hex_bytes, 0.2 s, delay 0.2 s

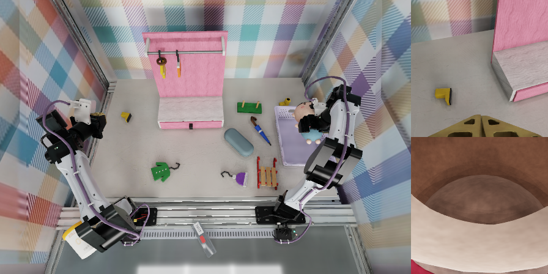R 447 783 476, 0 99 16, 100 1 -3, 76. L -379 641 455, 23 42 88, 97 -1 -25, 0. Camera 954, 0 87 50, 100 1 0

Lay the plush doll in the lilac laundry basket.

7D980692A7F48027F7A04800800800800800800FFF
